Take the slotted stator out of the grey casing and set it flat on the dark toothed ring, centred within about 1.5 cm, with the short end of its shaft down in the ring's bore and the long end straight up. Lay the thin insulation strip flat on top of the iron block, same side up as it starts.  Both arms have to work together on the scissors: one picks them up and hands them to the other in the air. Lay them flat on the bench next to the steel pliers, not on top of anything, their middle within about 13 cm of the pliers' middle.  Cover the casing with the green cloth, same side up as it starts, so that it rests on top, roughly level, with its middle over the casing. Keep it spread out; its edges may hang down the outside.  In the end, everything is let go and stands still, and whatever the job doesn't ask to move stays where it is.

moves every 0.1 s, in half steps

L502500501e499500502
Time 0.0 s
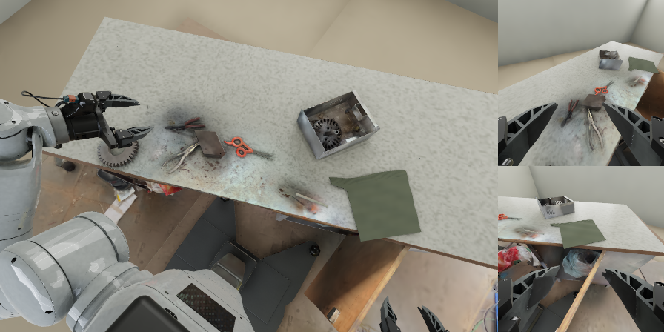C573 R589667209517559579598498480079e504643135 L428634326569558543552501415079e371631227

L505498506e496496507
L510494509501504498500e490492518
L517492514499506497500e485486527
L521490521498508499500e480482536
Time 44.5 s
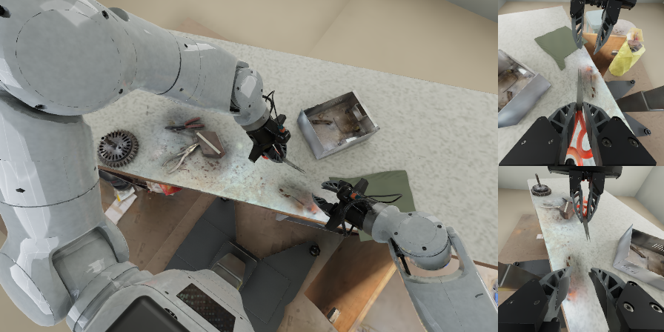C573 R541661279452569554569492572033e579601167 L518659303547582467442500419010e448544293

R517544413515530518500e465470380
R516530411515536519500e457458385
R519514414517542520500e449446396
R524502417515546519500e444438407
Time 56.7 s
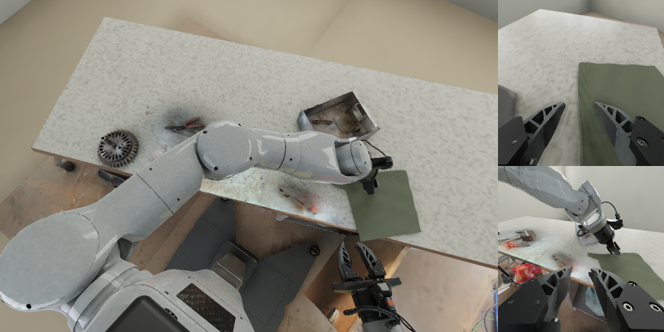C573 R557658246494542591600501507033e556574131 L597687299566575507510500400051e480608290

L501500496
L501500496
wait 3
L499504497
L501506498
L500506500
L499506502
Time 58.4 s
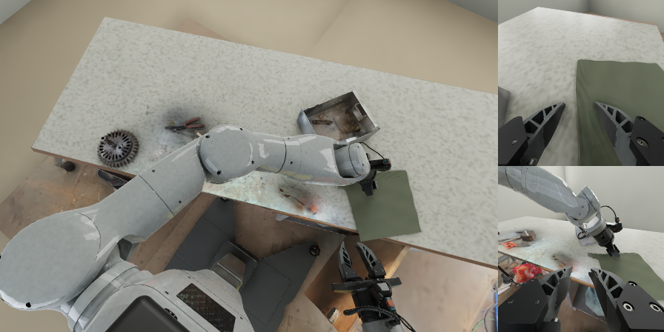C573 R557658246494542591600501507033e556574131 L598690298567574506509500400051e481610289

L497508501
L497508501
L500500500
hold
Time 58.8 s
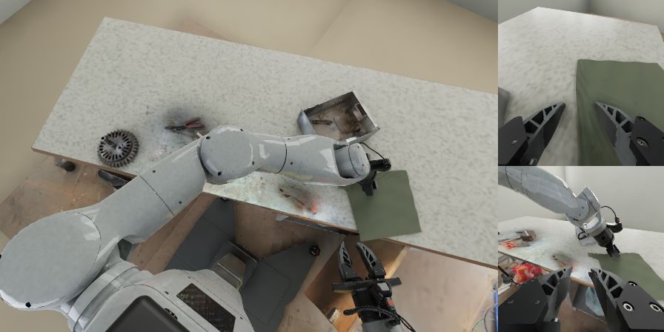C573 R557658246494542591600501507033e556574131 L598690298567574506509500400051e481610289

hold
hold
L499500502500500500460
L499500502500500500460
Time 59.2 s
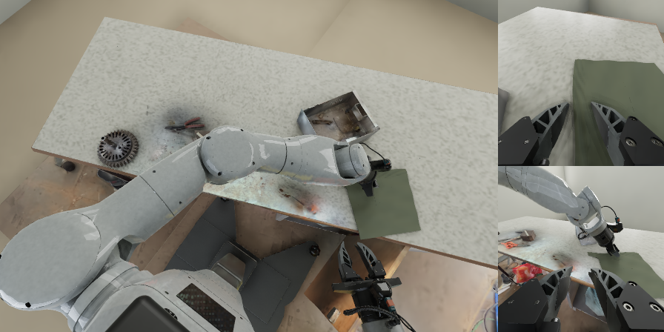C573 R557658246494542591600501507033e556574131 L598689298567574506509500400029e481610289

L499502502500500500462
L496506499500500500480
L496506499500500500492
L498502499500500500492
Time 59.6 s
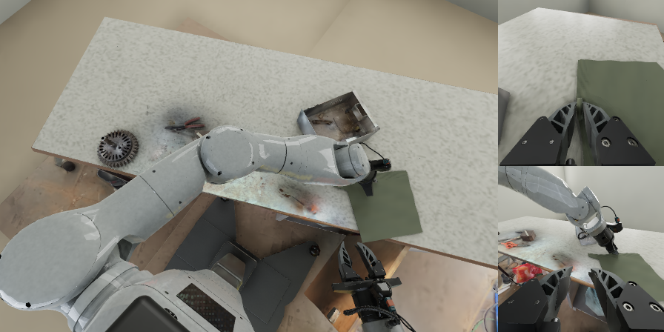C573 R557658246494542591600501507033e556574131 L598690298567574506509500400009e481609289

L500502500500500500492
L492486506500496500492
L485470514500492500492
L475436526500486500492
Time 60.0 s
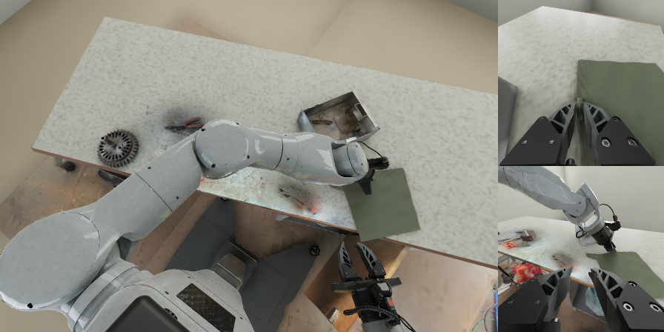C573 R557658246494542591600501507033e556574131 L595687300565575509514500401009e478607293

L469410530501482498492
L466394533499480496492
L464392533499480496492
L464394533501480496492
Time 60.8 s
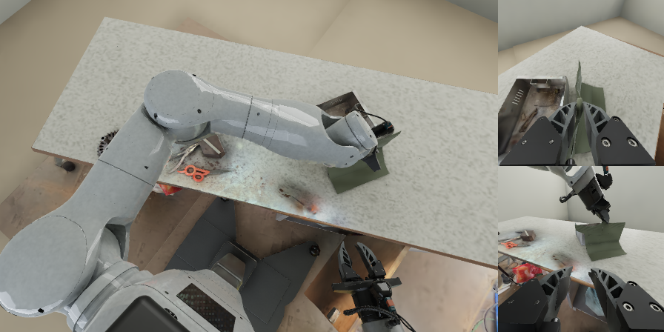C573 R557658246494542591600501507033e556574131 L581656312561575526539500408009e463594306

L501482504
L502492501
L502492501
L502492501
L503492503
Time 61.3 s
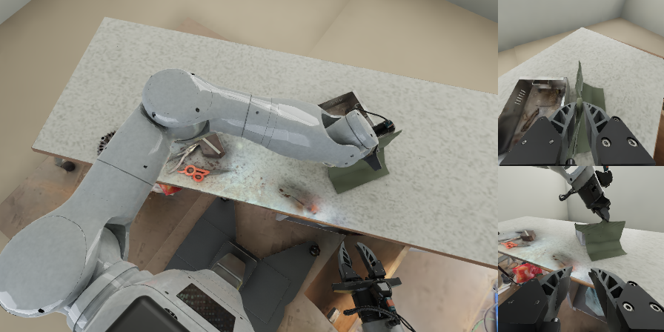C573 R557658246494542591600501507033e556574131 L580655312561575526539500408009e463593306

L503494503
L501496503
hold
hold
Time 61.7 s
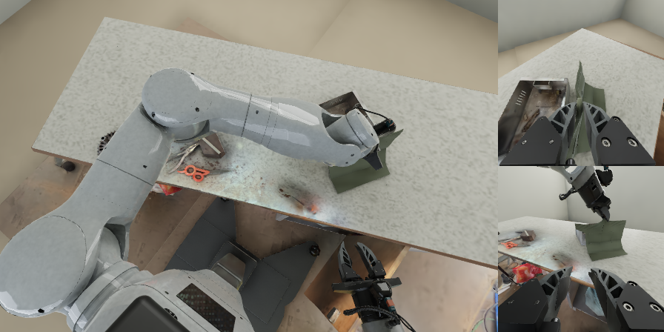C573 R557658246494542591600501507033e556574131 L581654313561574526539500408009e463593306

hold
hold
L498502508e495498503
L492506533e490490505
L478512571e480478510
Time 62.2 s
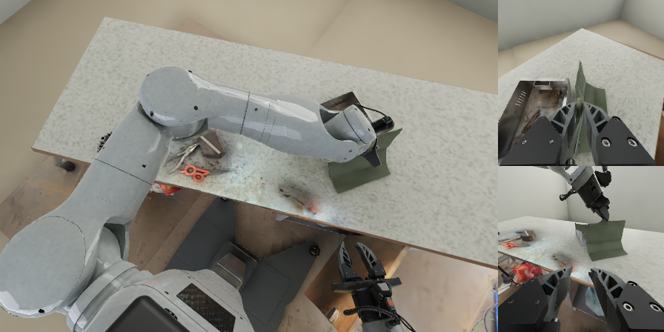C573 R557658246494542591600501507033e556574131 L580655316562574525538499408009e461591307

L464512606e470468514
L452508625e466464514
L440500634e465462512
L433494632e463462511
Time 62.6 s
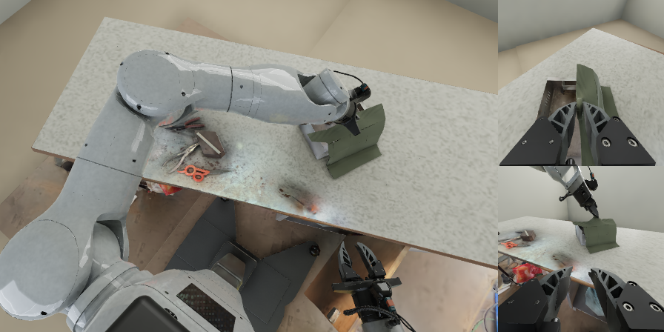C573 R557658246494542591600501507033e556574131 L570656339562574525538498408009e455585310

L433488619e468466509
L441486592e473474506
L462490561e482484503
L483496526e496494501
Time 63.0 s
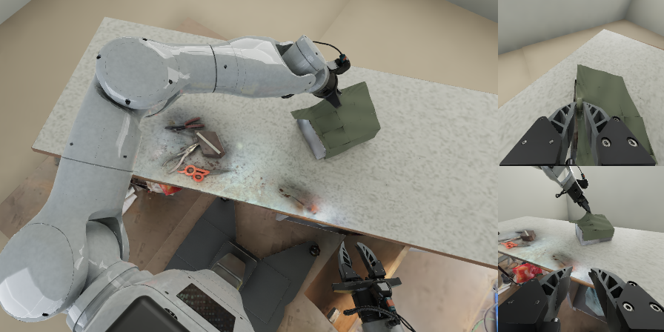C573 R557658246494542591600501507033e556574131 L561654355562574526539500408009e450580311

L494502505
L498502499
hold
hold
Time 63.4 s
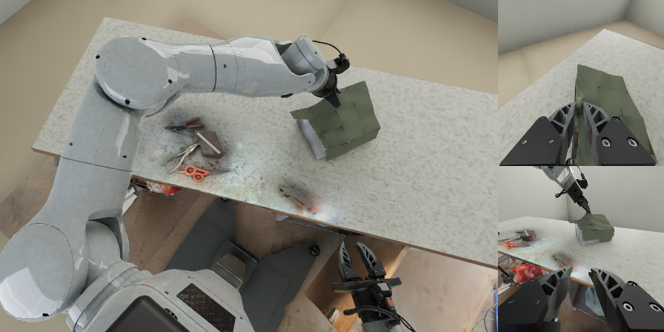C573 R557658246494542591600501507033e556574131 L561653355562574526539500408009e450580311

hold
hold
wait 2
L494530519e511512499
L482580551e527532496
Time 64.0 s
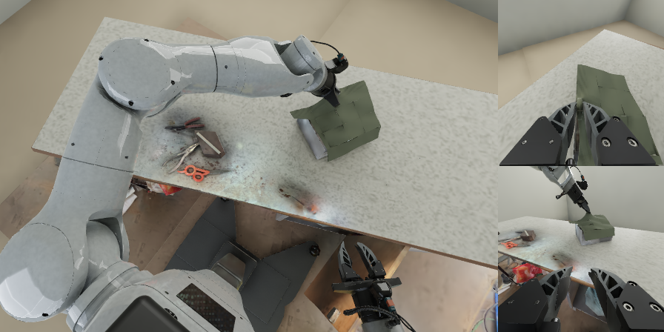C573 R557658246494542591600501507033e556574131 L561657358563574526539499408009e451581311

L473596559e531540495
L476558534e516526497
L494514511
hold
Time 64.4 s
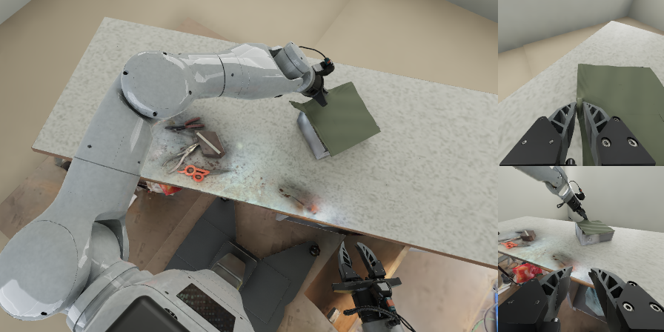C573 R557658246494542591600501507033e556574131 L557666364561574527540500408009e454585310

L503500497
L502502494
L501502496
hold
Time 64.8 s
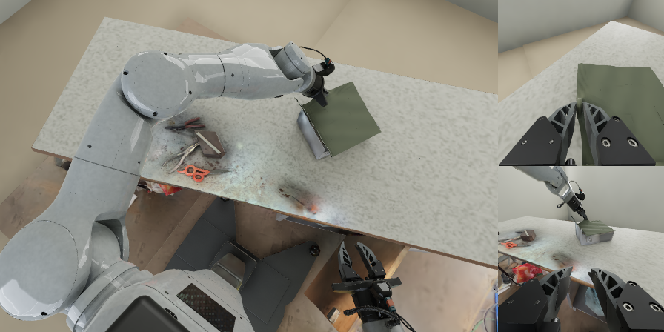C573 R557658246494542591600501507033e556574131 L557667364561574526539500408009e454585310

hold
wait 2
L500500500500500500516
L500500500500500500516
L500500500500500500512
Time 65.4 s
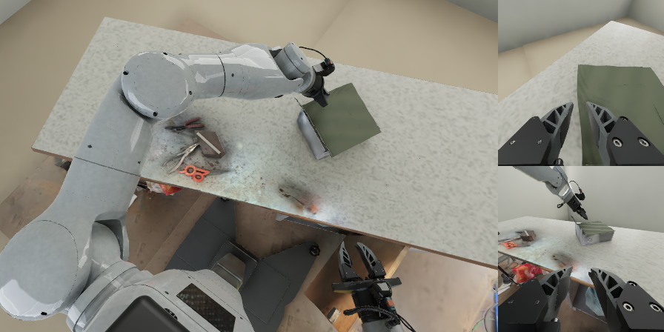C573 R557658246494542591600501507033e556574131 L557667364561574526539500408023e454585310

hold
hold
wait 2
L500480500
L501460498
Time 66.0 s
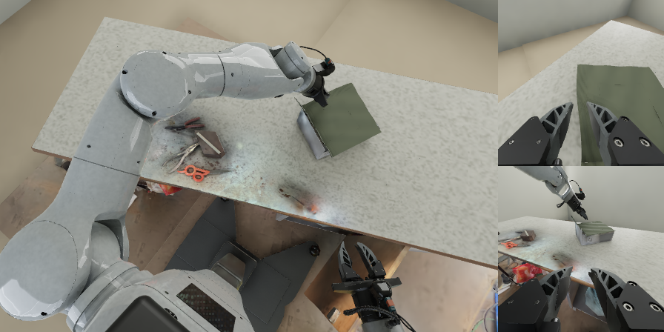C573 R557658246494542591600501507033e556574131 L557665363561575526539500408023e453584310

L495424482
L489406463
L485402436
L480412418
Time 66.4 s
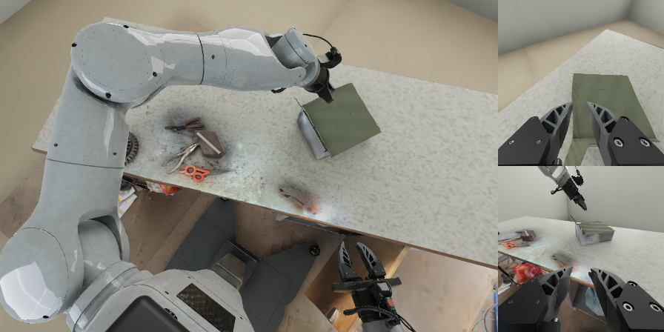C573 R557658246494542591600501507033e556574131 L554648355561575527540500408023e445572310

L478420411
L478420411
L483436429
L489450448
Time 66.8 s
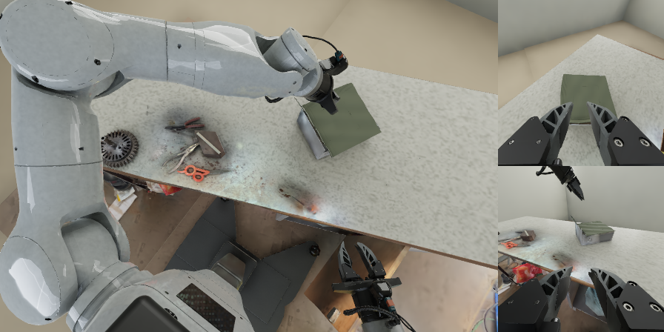C573 R557658246494542591600501507033e556574131 L550635339561574526540500408023e435563309

L493476477
L498490493
hold
hold
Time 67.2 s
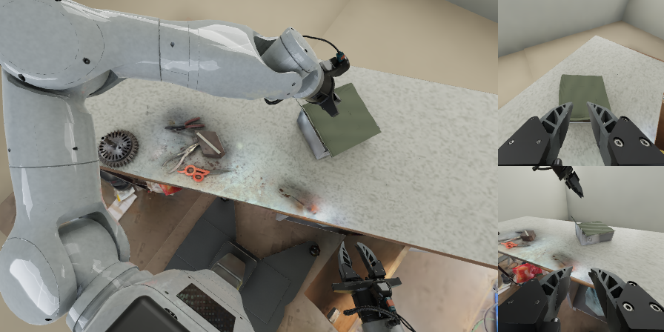C573 R557658246494542591600501507033e556574131 L550633337562574526539500408023e434562308

hold
hold
hold
hold
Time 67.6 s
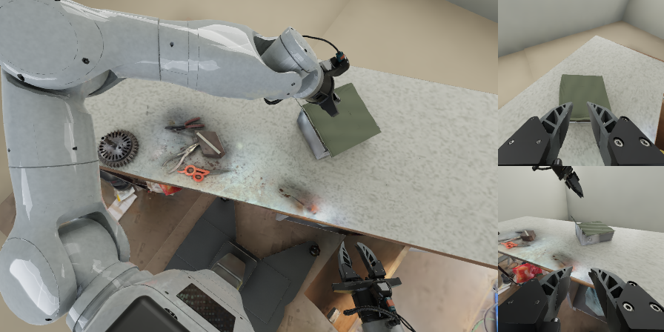C573 R557658246494542591600501507033e556574131 L550633337562574526539500408023e434562308

hold
hold
hold
hold
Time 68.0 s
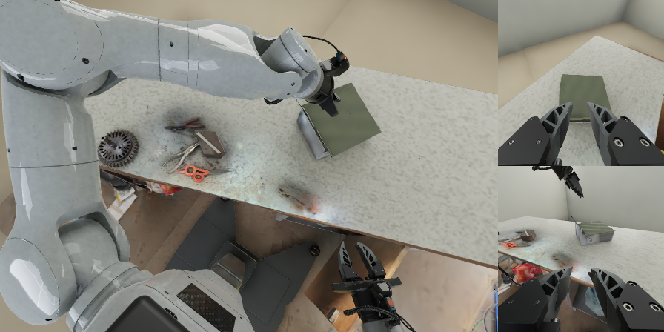C573 R557658246494542591600501507033e556574131 L550633337561574526539500408023e434562308

hold
hold
hold
hold
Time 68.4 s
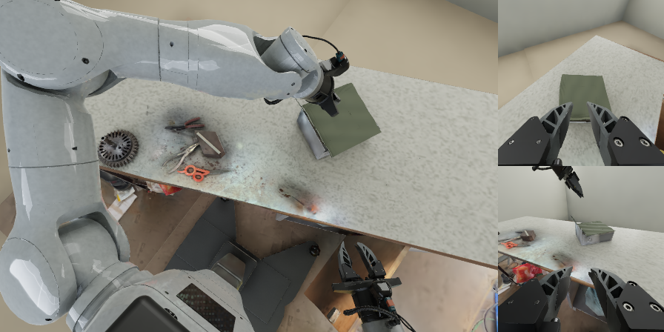C573 R557658246494542591600501507033e556574131 L550633337561574526539500408023e434562308

done
